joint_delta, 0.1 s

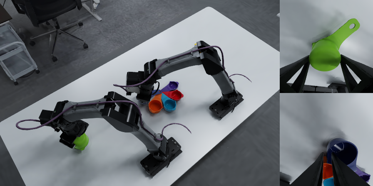R joints 53 124 97 -56 2 13, 271 121 56, 10 8 -99, 64 -77 1, 19. L joints 42 119 93 -66 0 18, 286 488 72, -3 -3 -100, 41 -91 1, 73. Camera -193 520 1059, 42 -35 -84, -62 -78 1

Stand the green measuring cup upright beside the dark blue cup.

R500466519470507504501 L498484523480497498497
